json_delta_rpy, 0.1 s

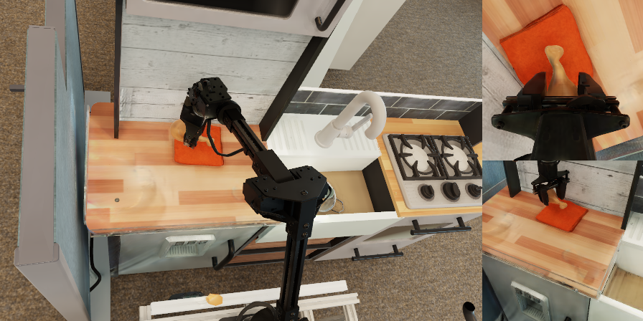R 402 106 195, 0 0 -100, -89 46 0, 36. Camera -12 250 876, 44 -30 -84, -10 -95 29

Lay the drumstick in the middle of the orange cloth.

{"arm": {"position": {"x": 1.7, "y": -6.4, "z": -1.3}, "rotation": {"roll": 0.1, "pitch": -0.3, "yaw": -0.7}, "grip": 0.36}}
